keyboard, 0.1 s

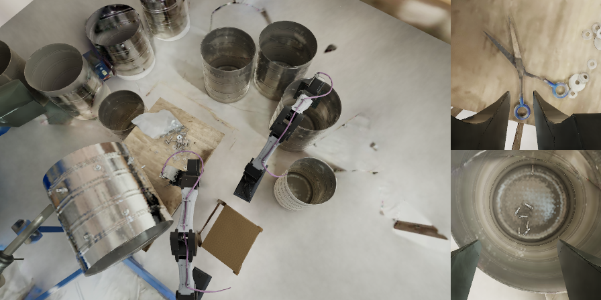R 460 1281 713, 32 76 56, 86 0 -50, 86. L -232 1263 241, -65 72 22, 29 -3 96, 25. Camera 1324, 0 95 30, 100 0 0

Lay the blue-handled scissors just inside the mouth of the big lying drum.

-
